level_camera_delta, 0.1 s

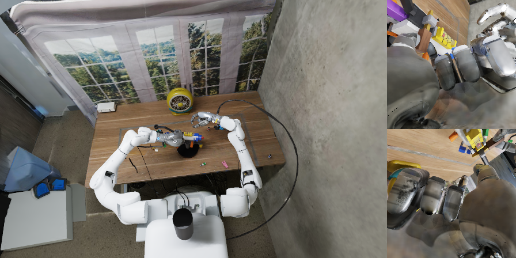R -18 1117 763, -67 71 -21, 25 -6 -97, 18, tips -34 -151 236, -33 -177 236, -11 -149 138, 8 -150 135, 27 -154 126. L -110 1185 702, 17 65 74, 98 -12 -13, 13, tips -50 156 230, -49 178 231, -27 152 133, -6 155 129, 17 164 122. Camera 1406, -1 84 55, 100 1 0

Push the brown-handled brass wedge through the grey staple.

R500500500500500500502t500499500i500501500r500500500 L500501502500500500487t500500500r500500500
